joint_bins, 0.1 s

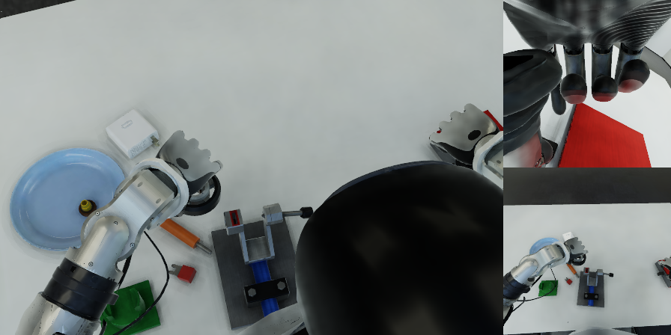R joints 7 -73 15 -10 -51 4 19, 268 -306 58, 4 -25 -97, -99 -16 1, 29, tips -6 -69 136, -7 -112 134, 5 -76 88, 19 -80 85, 30 -85 75. L joints -29 44 -32 -16 54 -14 -47, 305 87 95, 12 18 -98, 65 -76 -6, 69, tips -10 57 138, -10 141 132, 7 79 84, 22 81 85, 36 82 77. Camera -32 94 714, 48 -14 -86, -27 -96 0

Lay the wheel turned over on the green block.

128 128 128 128 128 128 128 82 128 128 128 128 128 128 128 128 128 128 128 128 128 128 128 143 141 138 118 123 125 134 149 128 128 128 128 128 128 128 128 128 128 128 128 128 128 128
